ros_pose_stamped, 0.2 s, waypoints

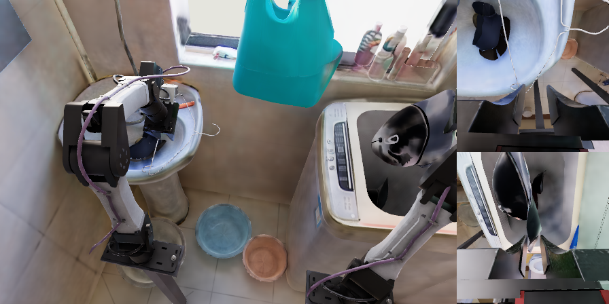R 374 -459 739, 42 0 -91, -6 -100 -3, 24. L 346 306 573, 37 -5 -93, 0 -100 5, 41. Camera -200 -7 1288, 58 12 -80, 19 -98 0
right_pose: {position: {x: 0.3736, y: -0.4593, z: 0.7392}, orientation: {x: -0.975, y: 0.034, z: -0.217, w: 0.010}}
right_gripper: {position: 0.0241}
left_pose: {position: {x: 0.3459, y: 0.3061, z: 0.5732}, orientation: {x: 0.982, y: 0.003, z: 0.186, w: 0.024}}
left_gripper: {position: 0.0412}

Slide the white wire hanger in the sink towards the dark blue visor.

right_pose: {position: {x: 0.3735, y: -0.4593, z: 0.7389}, orientation: {x: -0.976, y: 0.034, z: -0.217, w: 0.010}}
right_gripper: {position: 0.0000}
left_pose: {position: {x: 0.3743, y: 0.3418, z: 0.5574}, orientation: {x: 0.980, y: 0.013, z: 0.199, w: 0.000}}
left_gripper: {position: 0.0405}
